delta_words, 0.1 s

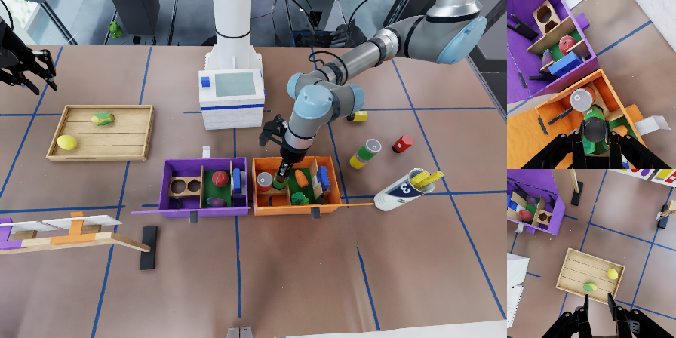R -534 498 465, 0 100 -1, -92 -1 -39, 40. L 132 700 315, -8 98 -16, 45 18 87, 42. Camera 793, 4 90 43, 100 -5 0

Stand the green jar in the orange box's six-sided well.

R right 0 tipaway 0 open 1 L down 5 tipaway 0 close 40
